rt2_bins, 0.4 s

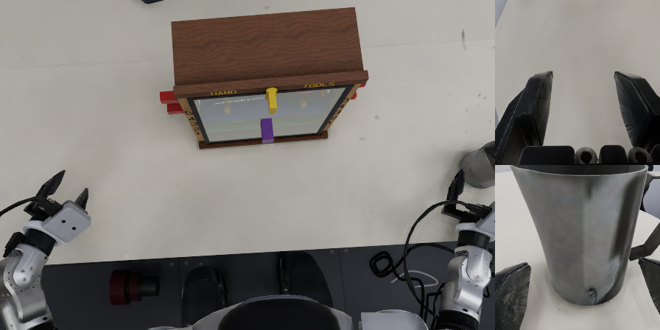R 207 -415 44, 89 -42 -17, -42 -91 0, 83. L 255 321 89, 84 -29 -46, -54 -52 -66, 47. Camera 138 26 831, 17 -1 -99, -8 -100 0

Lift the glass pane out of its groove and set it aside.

0 104 155 139 128 121 138 0 138 51 140 173 97 86 115
